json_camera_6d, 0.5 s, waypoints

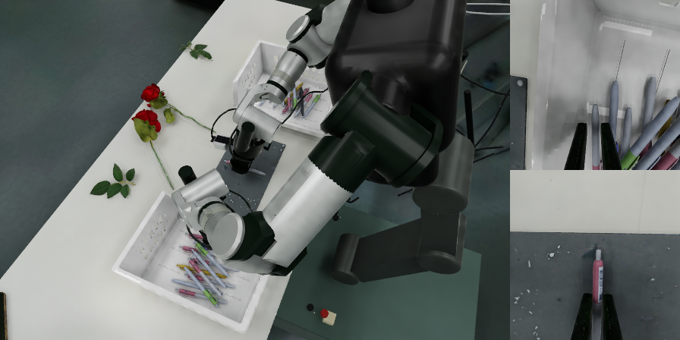R -42 -15 1180, -19 48 86, 37 -77 51, 10. L -91 192 1038, 17 58 80, -22 81 -54, 15. Camera 1007, 0 -55 -84
{"right": {"position": [-0.042, -0.015, 1.180], "rotation": [-0.907, -0.420, 0.028, 0.373, -0.772, 0.515], "gripper": 0.010}, "left": {"position": [-0.091, 0.192, 1.038], "rotation": [0.961, 0.083, -0.265, -0.219, 0.813, -0.540], "gripper": 0.015}}

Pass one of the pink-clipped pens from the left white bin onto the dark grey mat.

{"right": {"position": [-0.041, -0.008, 1.189], "rotation": [-0.908, -0.417, 0.030, 0.372, -0.772, 0.515], "gripper": 0.025}, "left": {"position": [-0.091, 0.201, 1.051], "rotation": [0.963, 0.078, -0.258, -0.211, 0.814, -0.541], "gripper": 0.000}}
